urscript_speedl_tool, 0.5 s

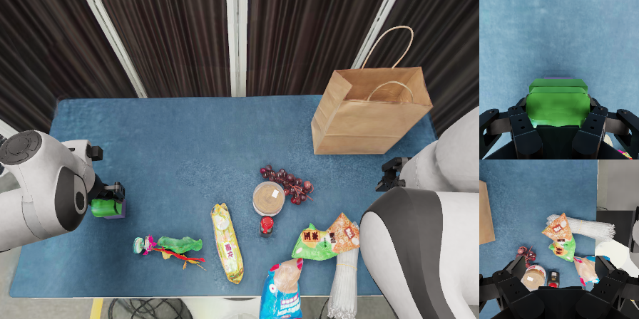R 241 549 122, 1 100 0, -2 0 -100, 85. L -363 780 214, 0 100 0, 99 0 11, 60. Camera 857, -2 92 38, 100 2 0

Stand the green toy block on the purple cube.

speedl(in_tool([0.000, 0.000, 0.000, 0.00, 0.00, 0.00]), a=5) # right
rq_move(0) # right
speedl(in_tool([0.002, 0.000, 0.000, 0.00, 0.00, 0.00]), a=5) # left
rq_move(14) # left
